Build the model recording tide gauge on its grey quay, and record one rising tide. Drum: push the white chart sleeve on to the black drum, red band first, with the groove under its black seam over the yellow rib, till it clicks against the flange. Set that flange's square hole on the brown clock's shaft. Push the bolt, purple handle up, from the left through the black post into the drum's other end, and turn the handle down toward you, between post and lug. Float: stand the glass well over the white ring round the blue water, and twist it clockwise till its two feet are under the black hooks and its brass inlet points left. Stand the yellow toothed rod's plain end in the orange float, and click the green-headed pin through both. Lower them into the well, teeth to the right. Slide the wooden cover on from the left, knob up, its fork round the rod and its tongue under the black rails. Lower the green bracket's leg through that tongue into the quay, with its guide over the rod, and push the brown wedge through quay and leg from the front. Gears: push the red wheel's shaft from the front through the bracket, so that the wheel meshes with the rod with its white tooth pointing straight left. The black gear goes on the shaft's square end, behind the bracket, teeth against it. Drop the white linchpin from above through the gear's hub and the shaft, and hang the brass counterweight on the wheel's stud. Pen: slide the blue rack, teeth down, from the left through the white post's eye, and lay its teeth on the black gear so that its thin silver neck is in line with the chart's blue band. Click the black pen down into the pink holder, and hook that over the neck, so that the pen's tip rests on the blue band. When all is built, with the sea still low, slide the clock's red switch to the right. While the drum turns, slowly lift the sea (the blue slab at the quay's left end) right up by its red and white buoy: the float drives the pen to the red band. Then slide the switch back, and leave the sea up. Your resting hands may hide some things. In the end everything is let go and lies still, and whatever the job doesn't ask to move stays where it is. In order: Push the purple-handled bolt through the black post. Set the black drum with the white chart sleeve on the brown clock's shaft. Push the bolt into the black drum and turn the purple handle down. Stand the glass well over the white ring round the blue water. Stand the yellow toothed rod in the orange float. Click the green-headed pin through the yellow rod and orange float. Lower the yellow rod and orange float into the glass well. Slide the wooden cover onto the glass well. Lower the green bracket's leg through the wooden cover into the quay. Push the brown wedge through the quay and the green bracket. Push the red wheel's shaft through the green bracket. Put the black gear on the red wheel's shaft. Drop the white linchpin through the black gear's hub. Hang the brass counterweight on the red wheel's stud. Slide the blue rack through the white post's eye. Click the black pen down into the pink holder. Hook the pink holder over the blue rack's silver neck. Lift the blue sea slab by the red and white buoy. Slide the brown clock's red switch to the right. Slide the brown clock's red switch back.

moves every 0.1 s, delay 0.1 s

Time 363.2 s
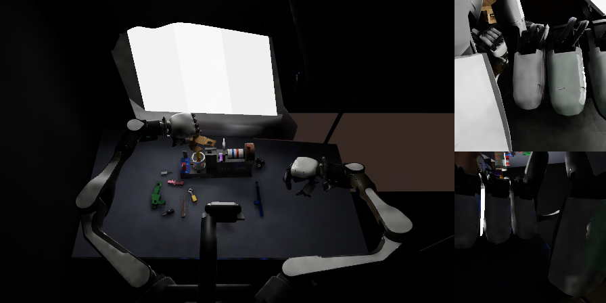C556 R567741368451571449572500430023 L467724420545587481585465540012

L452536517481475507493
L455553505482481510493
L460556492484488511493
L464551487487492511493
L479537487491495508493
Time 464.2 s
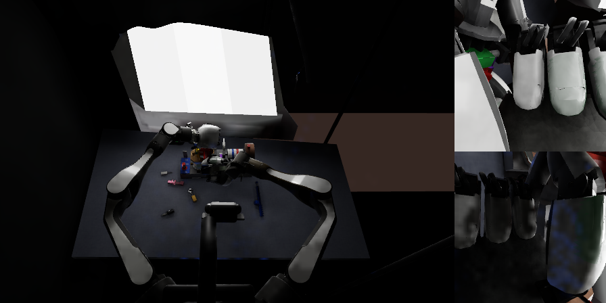C556 R479750404429511569490401506000 L482745434503599516600496509024

L502499499
L502498499
L502498499
L502498499
L502499499
L502499499
R501500500 L503498500500501500514
R503500500 L505497501500502499500
R502500499 L503497502500501499514
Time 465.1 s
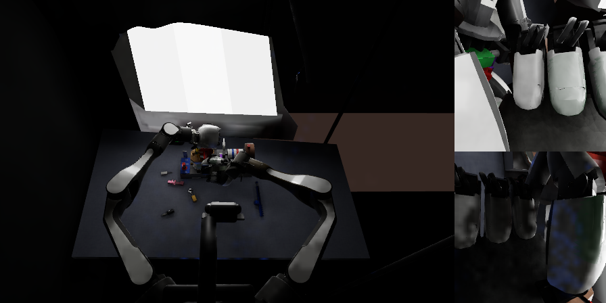C556 R479750404429511569490401506000 L482745434503599515600496508025

R502500500 L501497504501500500510
L501497504502500500508
L501497505502500500506
L500497505502500500505
L500497505
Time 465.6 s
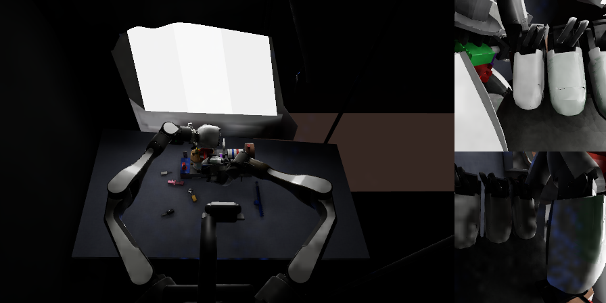C556 R479750404429511569490401505000 L483746433504599514600495507031

L500497504
L499498504
L499498503
L499499502
L499499502
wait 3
L497487499
L494474497500499501500
R506501486 L488466501498493493500
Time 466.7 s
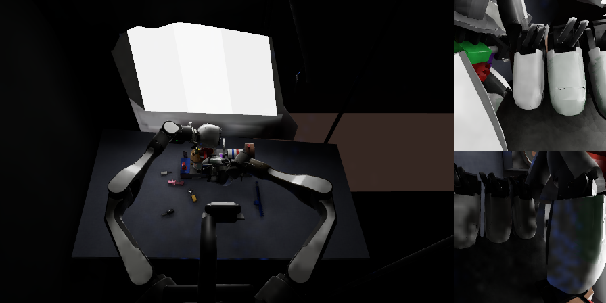C556 R479750404429511569490401505000 L483743433503599514600496506032

R511501472 L480466507495487485500
R507491469489506507540 L463488509489479478500
R498481471478512514540 L452508509485474474500
R496476483473517517540 L441529504481472476500
R498476492472519517540 L436539499478471478500
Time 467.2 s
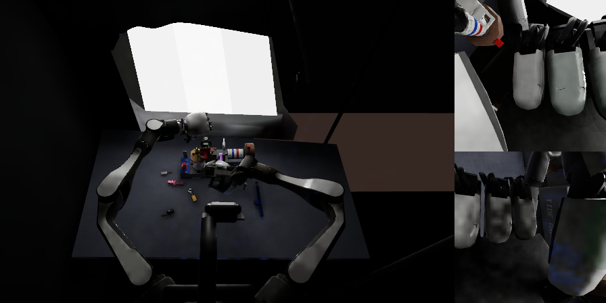C556 R484746396440517578504403525023 L475735434537593500587466536032

R503482499470521515535 L434545491477470480493
R506485503470521514525 L433547486476470481493
R505486509471521515515 L431550478475470484500
R504487513471521515510 L432551473475470486500
R505488518470521515507 L435549466475470487500
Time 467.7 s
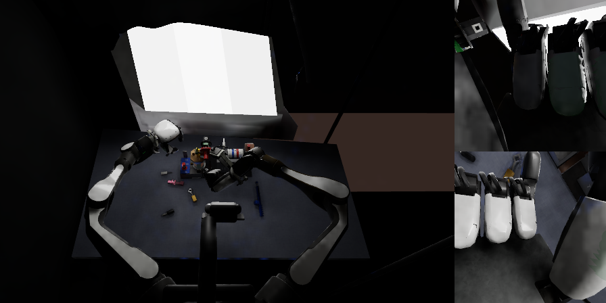C556 R486738398463546581545433559056 L448755430572570494540466585030

R506487521470521515505 L437548461474470488500
R507486526471521516500 L447542460476473489500
R507486529472521517500 L457535462480476491500
R509487535472522517500 L478528470485484494500
R510488538473522518500 L494524477489490496500
